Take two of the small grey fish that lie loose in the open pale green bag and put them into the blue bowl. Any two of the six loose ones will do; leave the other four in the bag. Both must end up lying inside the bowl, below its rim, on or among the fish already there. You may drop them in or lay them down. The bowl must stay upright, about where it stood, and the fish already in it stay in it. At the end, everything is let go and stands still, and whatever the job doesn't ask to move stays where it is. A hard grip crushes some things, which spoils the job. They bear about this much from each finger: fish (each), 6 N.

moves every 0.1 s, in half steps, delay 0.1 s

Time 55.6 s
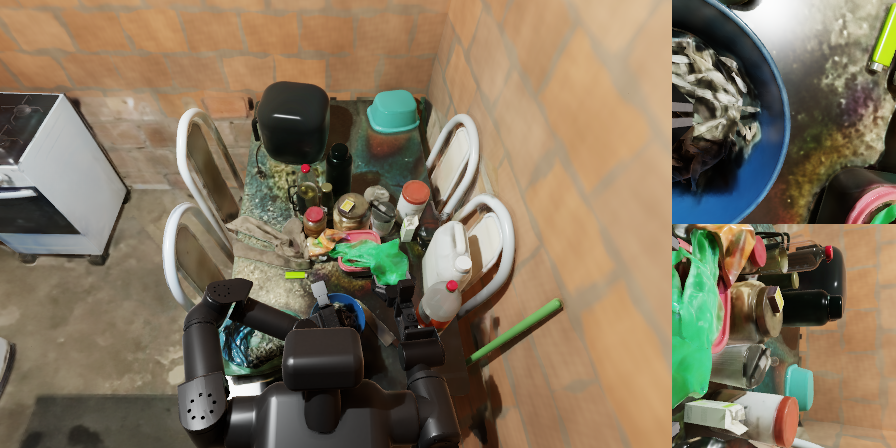C557 R552791389484523596599500517107e570790252 L506825356509593535593480530006e424743335

L445428486500500502507
L427426479499500506500
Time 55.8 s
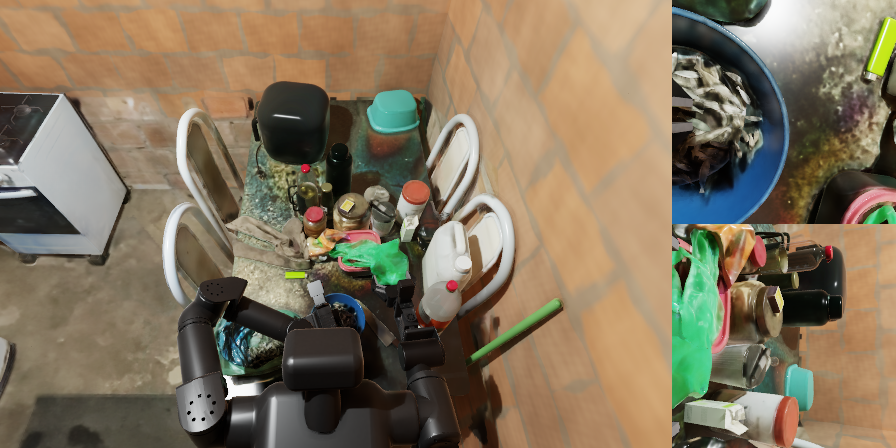C557 R552791389484523596599500517107e570790252 L502819354508594534594481530013e420740334

L424456475
L428484474501500504500
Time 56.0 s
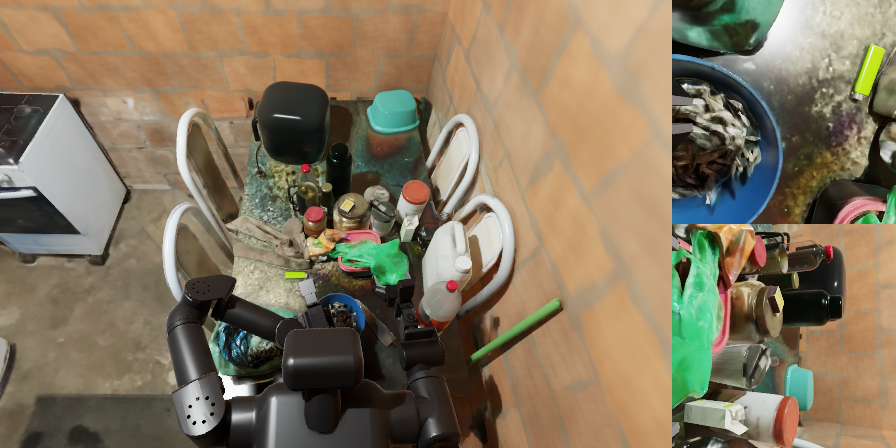C557 R552791389484523596599500517107e570790252 L495813352507594534594483530014e413736333

L428500470497500507500
L428504470
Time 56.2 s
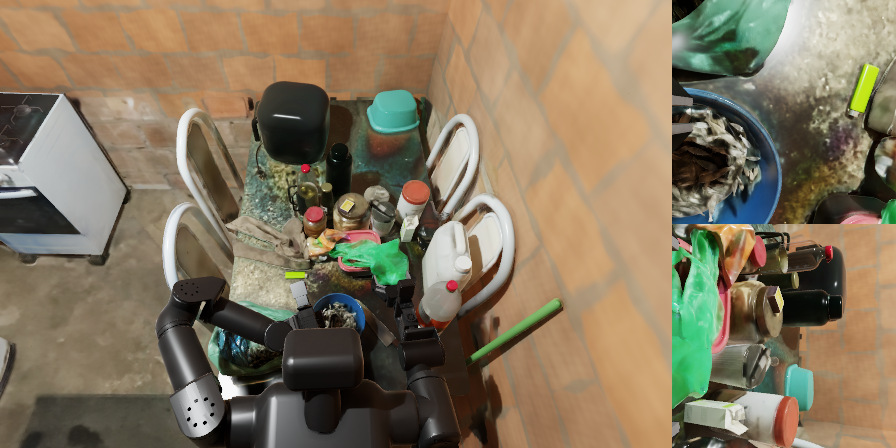C557 R552791389484523596599500517107e570790252 L490812350506594534594483529014e409734331

L430508472499498504500
L433512469
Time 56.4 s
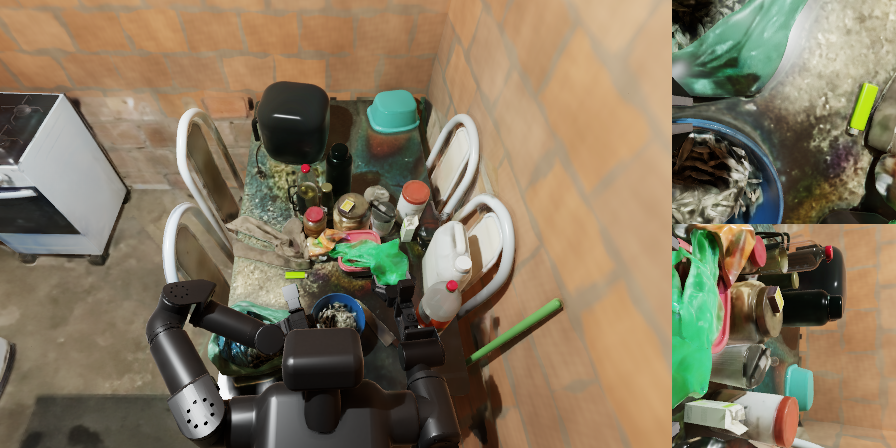C557 R552791389484523596599500517107e570790252 L482813346504594534594485530014e402732328

L458506479
L465504484499500504500
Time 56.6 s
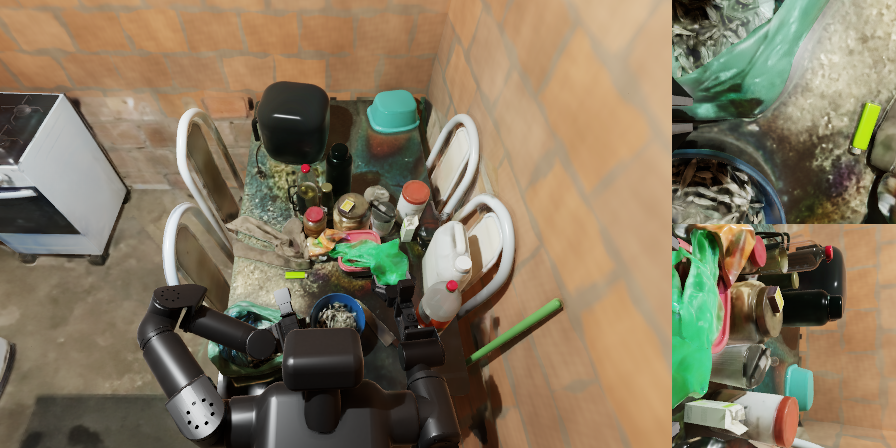C557 R552791389484523596599500517107e570790252 L477814344503594533594486530014e398732325

L467504486e482482489
L465506486e481482487
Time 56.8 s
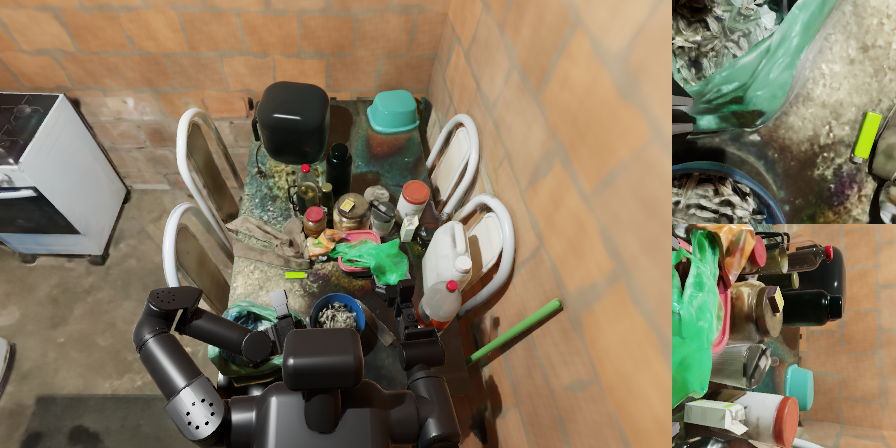C557 R552791389484523596599500517107e570790252 L473814342502594533595487530014e395731323

L472502489
L478500492
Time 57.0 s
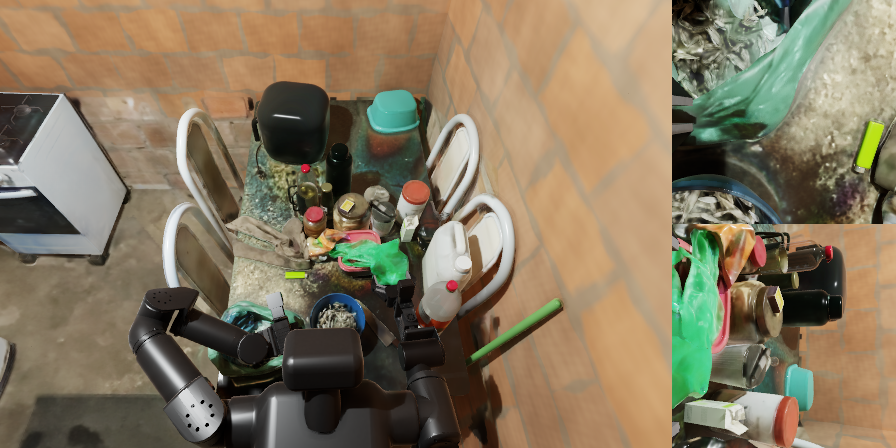C557 R552791389484523596599500517107e570790252 L470815341502594533595488530014e393730322

L482502491498500502500
L484502493
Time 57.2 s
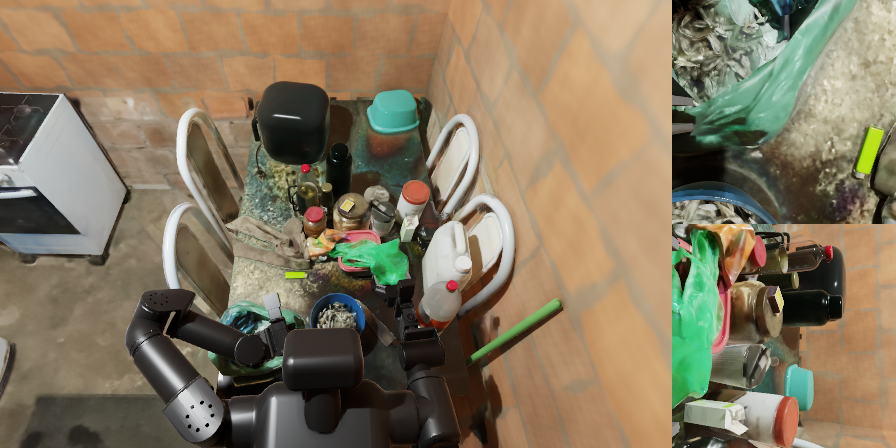C557 R552791389484523596599500517107e570790252 L468815340501595533595488530014e392729321

L485500495
L484500493
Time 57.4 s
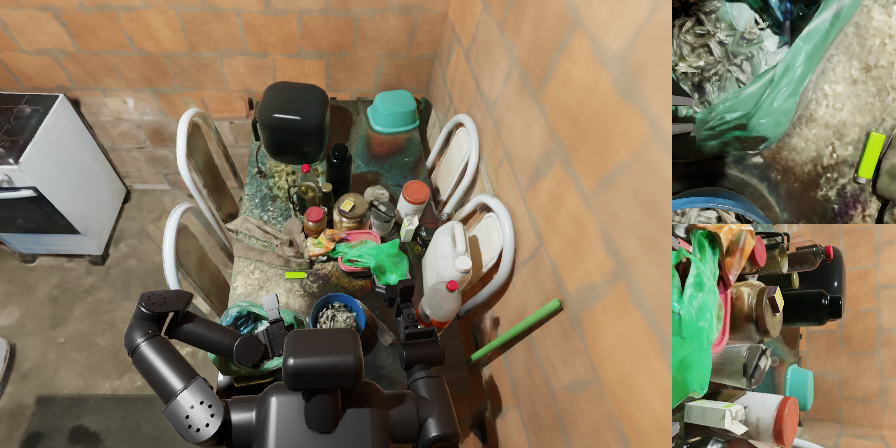C557 R552791389484523596599500517107e570790252 L467815339501595532595489530014e391729320

L485502495
L491502496
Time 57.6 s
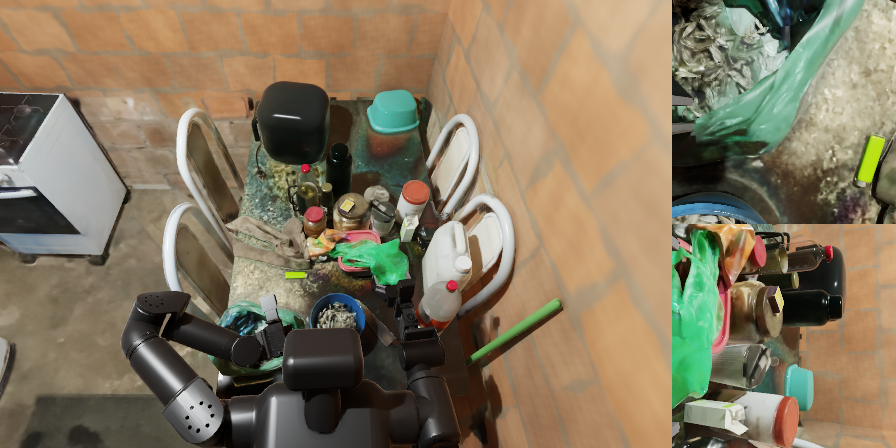C557 R552791389484523596599500517107e570790252 L465816339501595532595489530014e390728319

L496498499
hold
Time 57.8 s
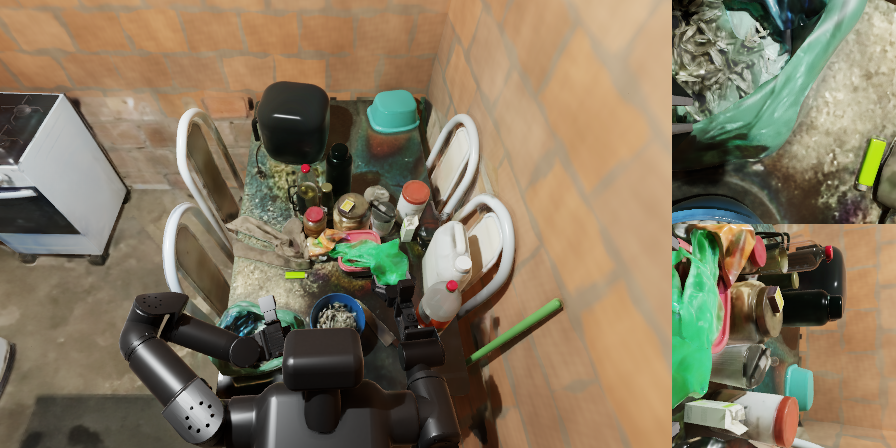C557 R552791389484523596599500517107e570790252 L464816339501595532595489530014e389728318

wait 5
L492520491496502509500
L485540484489504518500
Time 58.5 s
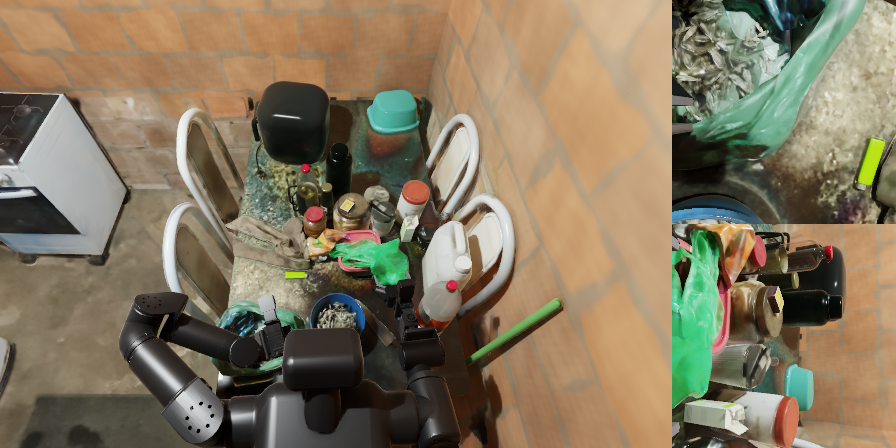C557 R552791389484523596599500517107e570790252 L464815339501595532595489530014e389728318

L482558481489506518500
L485556484492506514500
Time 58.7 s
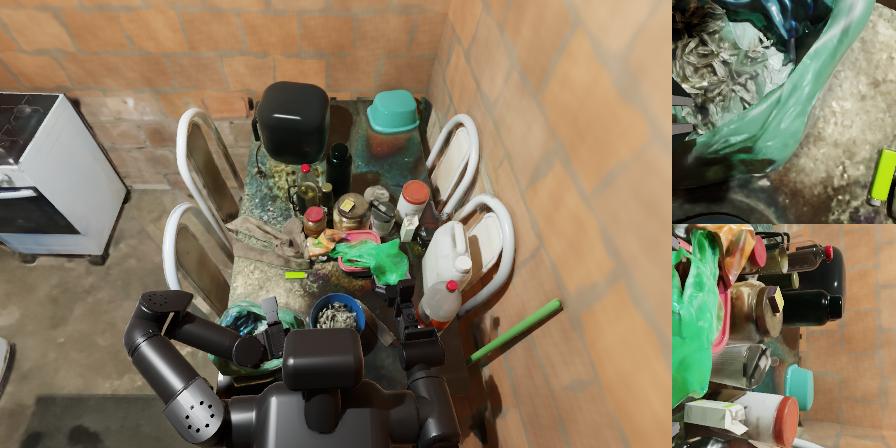C557 R552791389484523596599500517107e570790252 L462820337494596528596498529014e392729321

L487552484492504512500
L492536489494502509500
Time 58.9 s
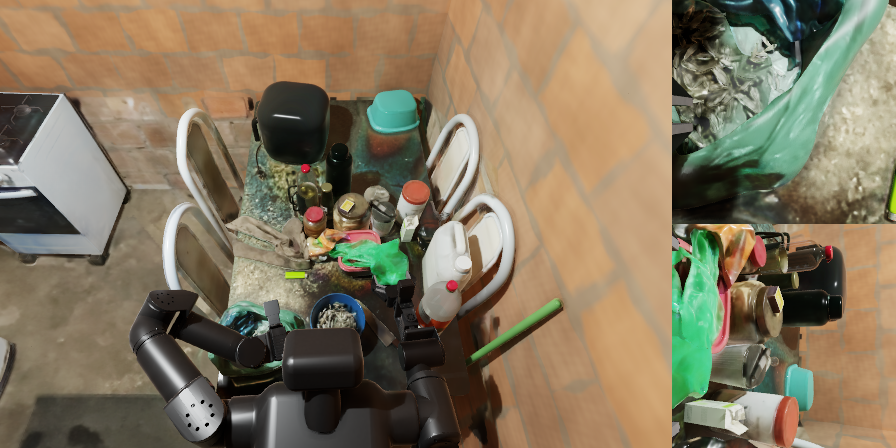C557 R552791389484523596599500517107e570790252 L461825336490596526596503527014e394731322

L494530491495502507500
L495526493495502507500
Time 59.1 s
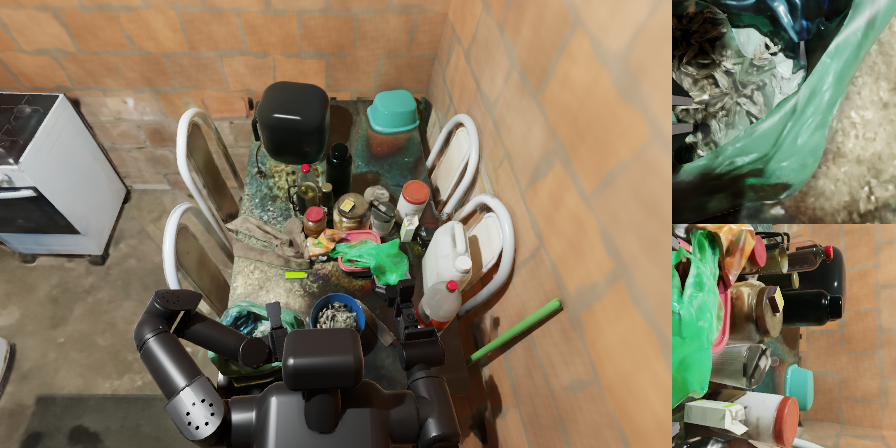C557 R552791389484523596599500517107e570790252 L460829335488596525596506526014e395733323

L495524493495502507500e521502516
L495520497497502505500e521498516
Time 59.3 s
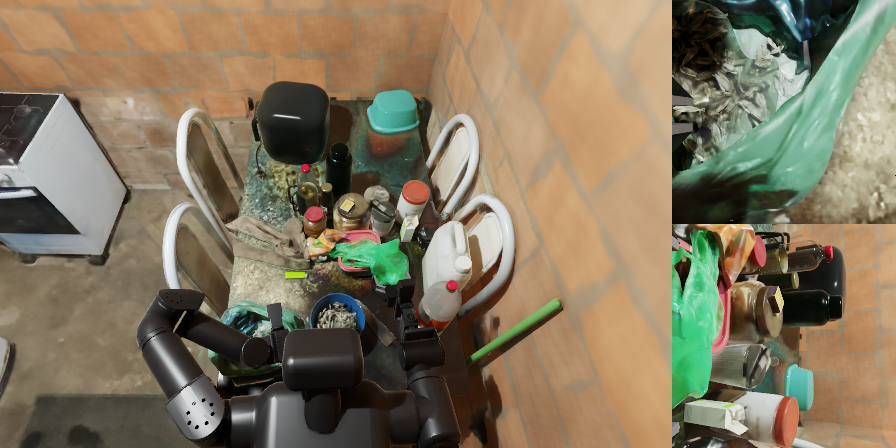C557 R552791389484523596599500517107e570790252 L459831334485596523596509525014e397733324

L496516501499502504500
L496514501499500504500
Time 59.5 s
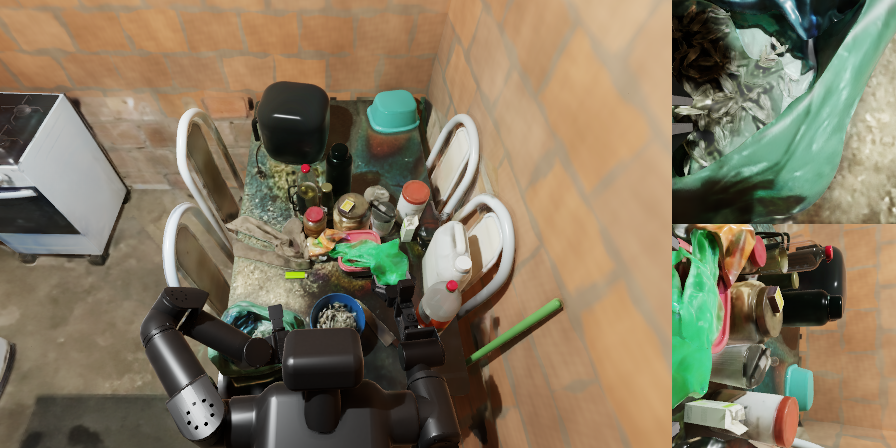C557 R552791389484523596599500517107e570790252 L459833333485596522596510524014e399733325

L498516498497500505500
L497516494497502505500
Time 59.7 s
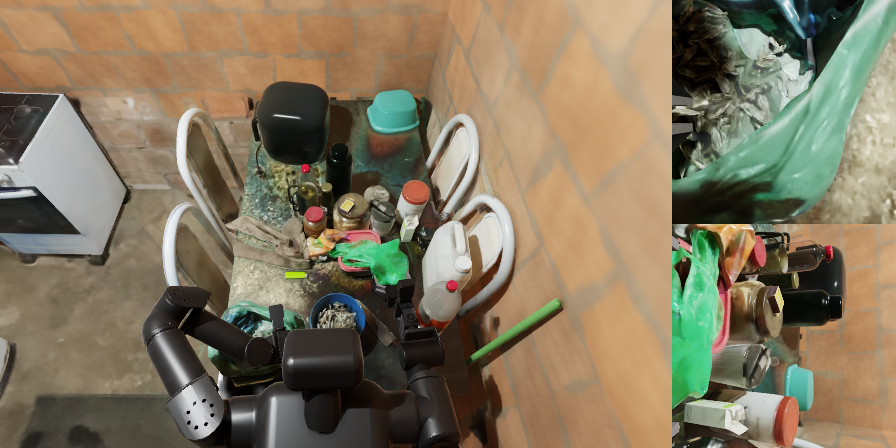C557 R552791389484523596599500517107e570790252 L459834334483596522596511524014e400733326

L498510498
L500506498
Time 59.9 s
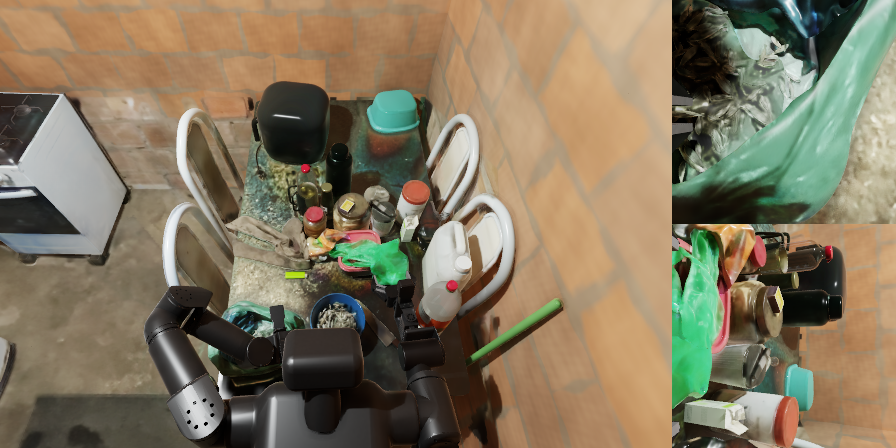C557 R552791389484523596599500517107e570790252 L458835333482596521596513523014e401734327

Le509496506
Le507496507
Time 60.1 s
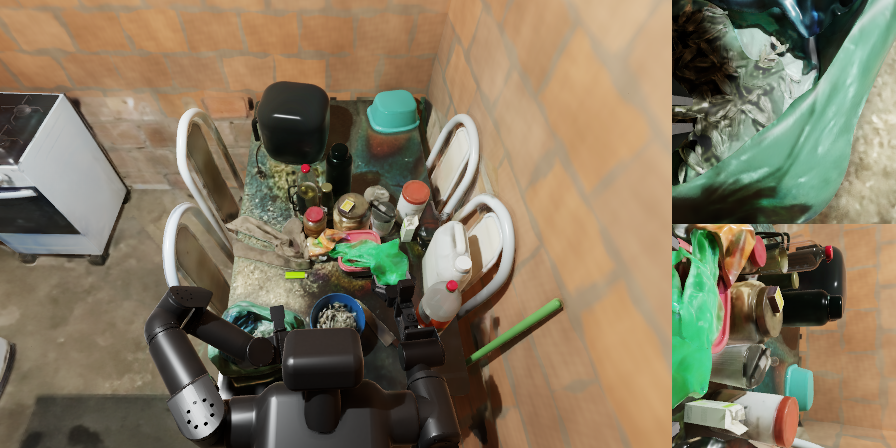C557 R552791389484523596599500517107e570790252 L458836333482596520596514523014e401734327

hold
hold
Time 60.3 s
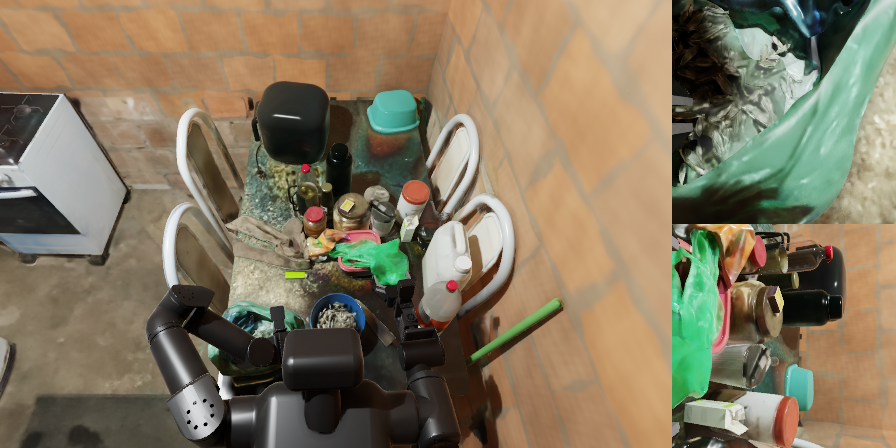C557 R552791389484523596599500517107e570790252 L458836333481596520596514523014e402734327

hold
L498510502501500494500
L497518505502502489500
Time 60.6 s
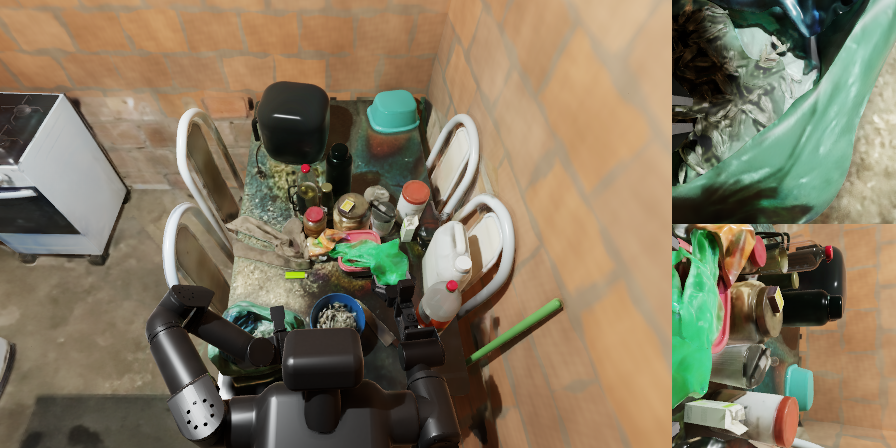C557 R552791389484523596599500517107e570790252 L458836333481596520596514523014e402734327

L491520504501502492500
L492518503501502494500
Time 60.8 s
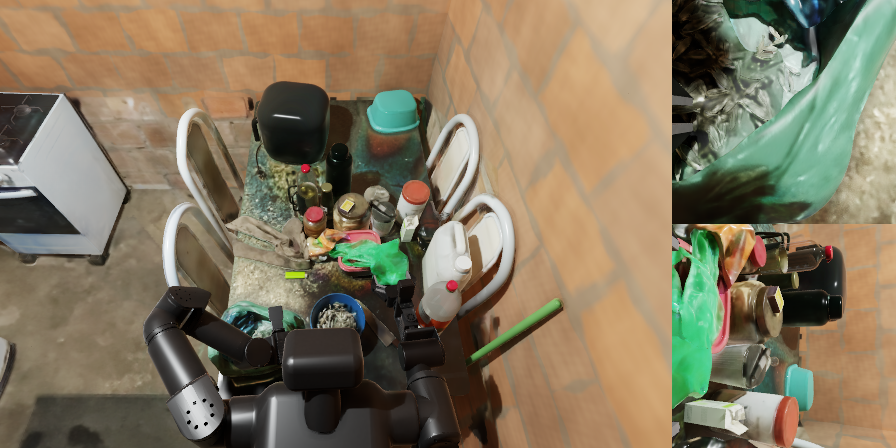C557 R552791389484523596599500517107e570790252 L459838334487597522597508522014e400734326

L494516503503502493500
L494512499
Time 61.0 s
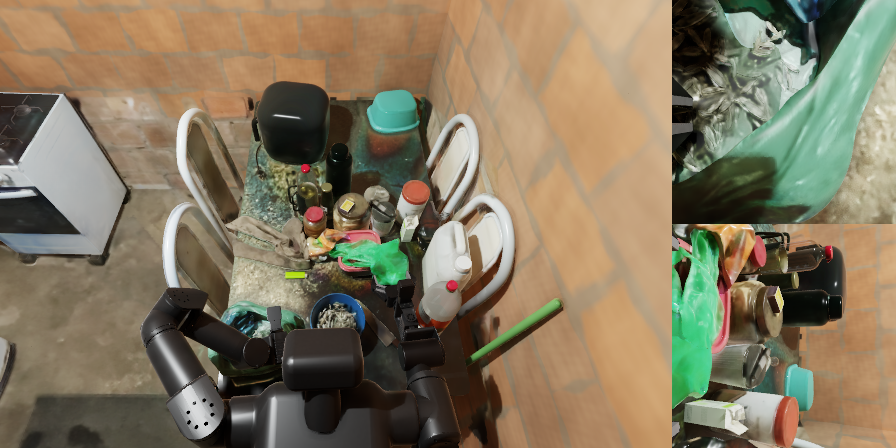C557 R552791389484523596599500517107e570790252 L458839334490597523598506521014e398734325

L494512499
L496514503500502498500
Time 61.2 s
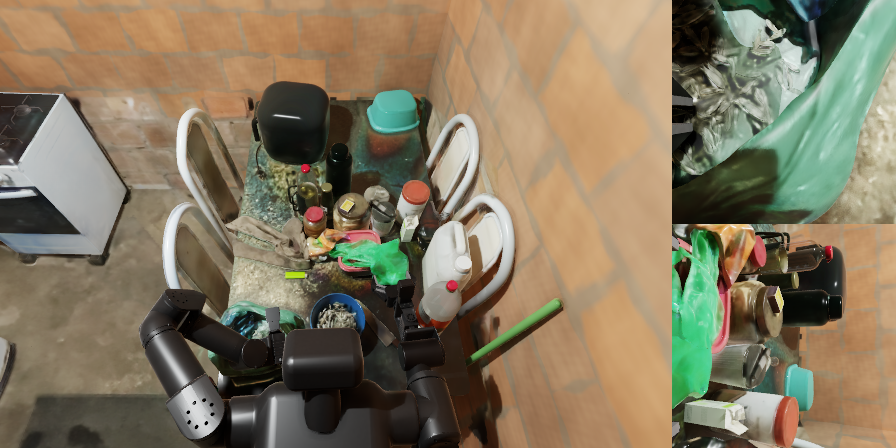C557 R552791389484523596599500517107e570790252 L458840334490597523598505521014e398734324

L498512502
L496506501
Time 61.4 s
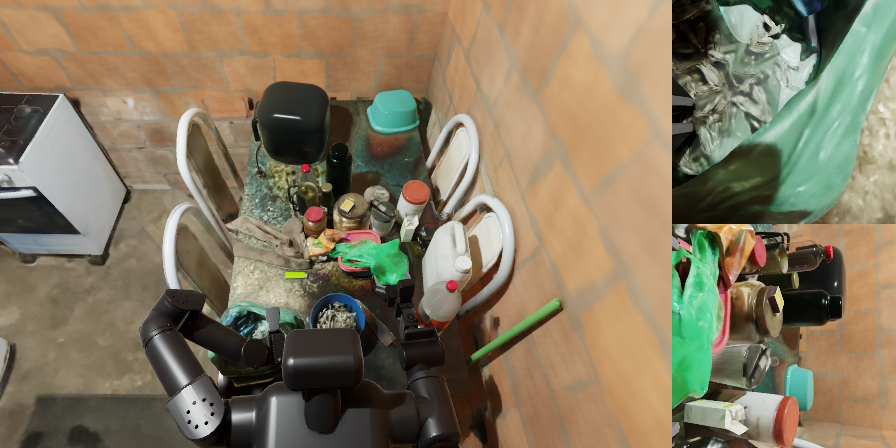C557 R552791389484523596599500517107e570790252 L458841335492597523598504520014e398735324

L498504498
hold
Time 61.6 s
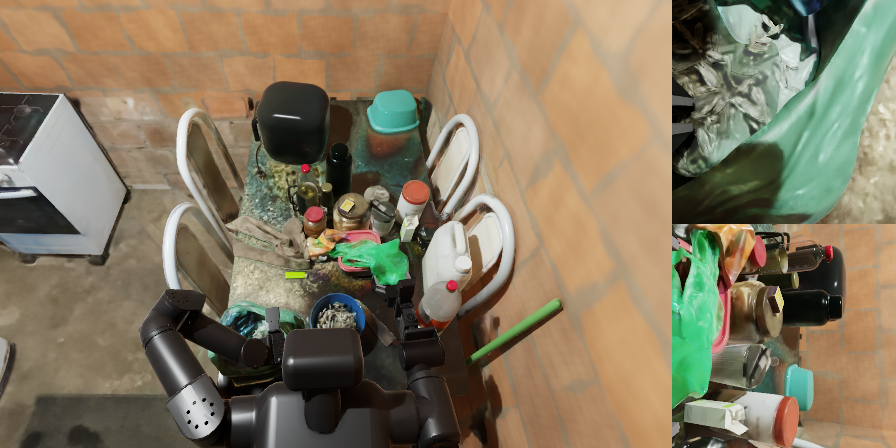C557 R552791389484523596599500517107e570790252 L458842335492597523598504520014e398735324

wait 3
L500500500500500500493
L500500500500500500493
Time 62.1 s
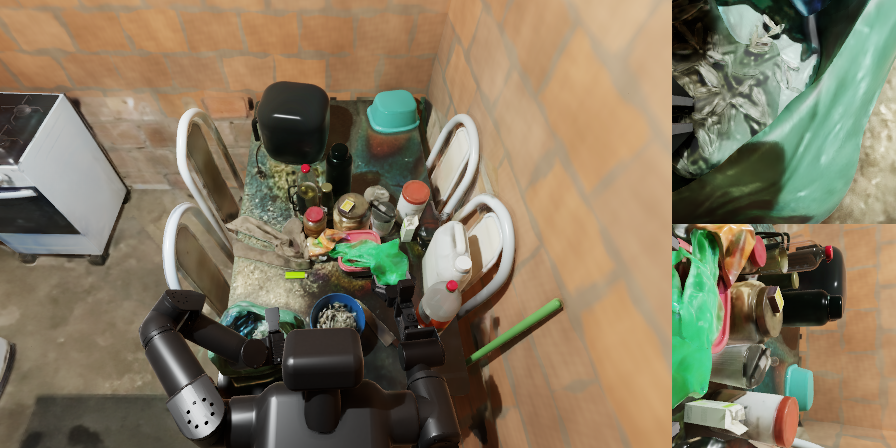C557 R552791389484523596599500517107e570790252 L457842335492597523598504520014e398735324

hold
hold
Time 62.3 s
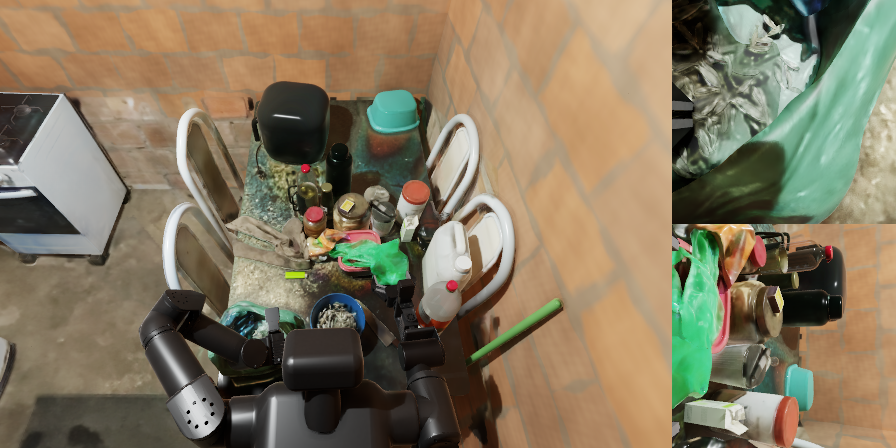C557 R552791389484523596599500517107e570790252 L457842335492597523598504520007e398735324

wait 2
L500488498500500500508
L502478498
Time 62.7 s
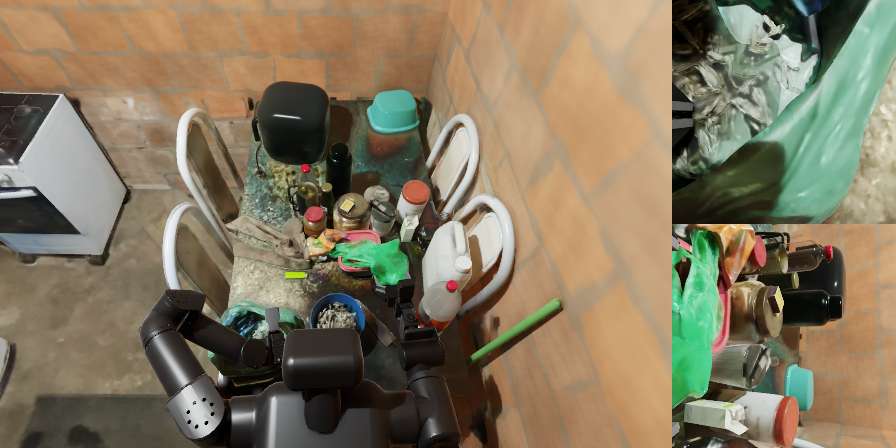C557 R552791389484523596599500517107e570790252 L457842334492597523598504520006e397735324

L503448493
L504426491
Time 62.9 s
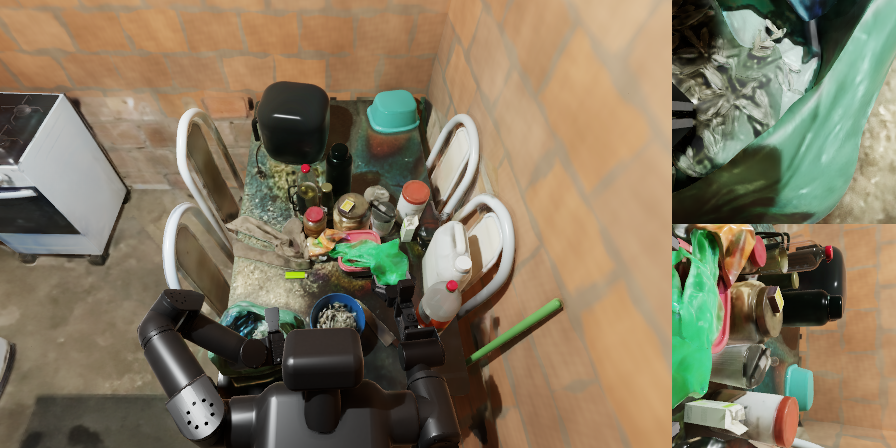C557 R552791389484523596599500517107e570790252 L457839333491597522598504520006e397733324

L506448499
L503478506e488494492
